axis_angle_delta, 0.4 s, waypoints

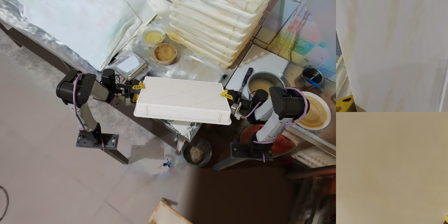R 238 -231 102, 20 98 -7, 51 -5 86, 57. L 246 183 111, -6 -100 -7, -50 8 -86, 59. Camera -223 24 1003, 38 2 -92, 7 -100 1

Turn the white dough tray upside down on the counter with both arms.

right position: -1.1 0.2 -3.7; rotation: -0.13 -0.96 0.26 22.8; gripper: 5.1
left position: 0.9 -0.2 -2.7; rotation: -0.01 -1.00 0.08 22.3; gripper: 5.3
